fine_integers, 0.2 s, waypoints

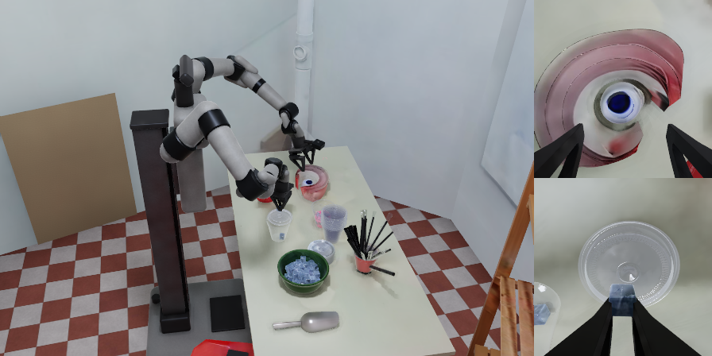R 319 -28 61, 0 -1 -100, 56 83 -1, 15. L 456 161 126, 28 -25 -93, -66 -75 0, 66. Camera 63 -1591 1285, 11 82 -56, 99 -13 0
31863,-2802,6114,-9170,-30038,195,1462,45648,16093,12585,27662,-10486,5396,6609

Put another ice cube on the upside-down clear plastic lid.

32158,-2730,4589,-8996,-30088,-106,857,45662,16074,12598,27653,-10494,5400,6597
